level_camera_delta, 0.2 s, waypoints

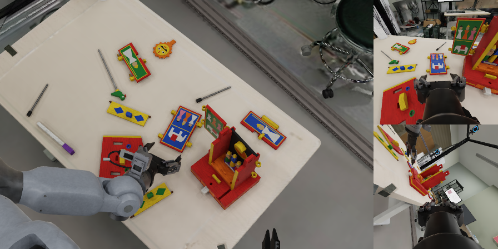R 223 1235 254, 9 0 100, 50 -86 -4, 26. L -58 1298 517, 34 66 68, 90 0 -44, 89. Camera 1335, 0 91 42, 100 0 0

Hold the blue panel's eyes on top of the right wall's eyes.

R500500500500500500499 L499501499500500500501
